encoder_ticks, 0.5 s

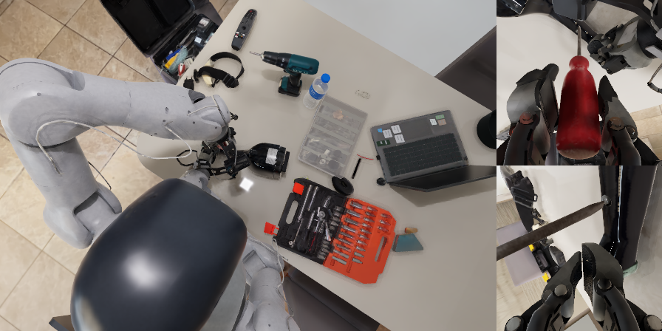R joints -61 -97 10 -87 50 20 -73, 344 190 49, 80 24 -55, -52 -15 -84, 0. L joints 113 75 -118 -117 15 -39 -12, 335 131 203, 3 -6 -100, -88 48 -6, 33. Camera 199 -61 1086, 14 10 -99, 56 -83 0
1351,940,2164,1062,2613,2271,1222,0,3329,2900,704,712,2223,1607,1908,33

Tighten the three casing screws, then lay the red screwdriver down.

1348,942,2165,1065,2619,2277,1222,0,3274,3011,783,711,1423,1910,1654,0
